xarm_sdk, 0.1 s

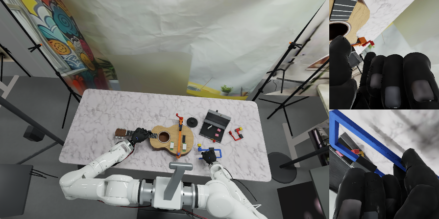R 304 -274 71, 9 26 -96, -99 -9 -11, 6, tips 28 -146 201, 33 -143 182, 12 -122 113, 25 -126 115, 25 -115 98. L 409 175 182, 31 -42 -85, 77 -41 48, 35, tips -19 146 192, -7 180 197, -9 130 109, -4 126 98, 9 126 85. Camera -80 13 1416, 50 3 -87, 7 -100 0
right.set_servo_cartesian([304.5, -273.9, 71.4, -173.3, 14.4, -83.0])
right.set_gripper_position(56)
right.move_thumb(27.7, -146.0, 201.0)
right.move_index(33.3, -143.0, 182.0)
right.move_middle(12.3, -121.8, 112.7)
right.move_ring(25.3, -125.8, 114.8)
right.move_little(25.1, -115.0, 98.0)
left.set_servo_cartesian([409.2, 174.7, 181.8, 150.4, 11.6, 55.5])
left.set_gripper_position(316)
left.move_thumb(-18.7, 145.6, 191.8)
left.move_index(-6.7, 180.0, 196.6)
left.move_middle(-8.6, 130.1, 108.9)
left.move_ring(-4.0, 126.4, 97.6)
left.move_little(8.6, 125.7, 85.1)

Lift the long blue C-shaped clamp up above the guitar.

right.set_servo_cartesian([304.2, -261.1, 81.0, -170.0, 12.3, -76.9])
right.set_gripper_position(0)
right.move_thumb(27.7, -146.2, 201.0)
left.set_servo_cartesian([379.2, 164.2, 189.0, 147.6, 7.8, 50.7])
left.set_gripper_position(333)
left.move_thumb(-18.0, 146.2, 191.4)
left.move_index(-6.4, 179.6, 196.4)
left.move_ring(-3.9, 126.4, 97.6)
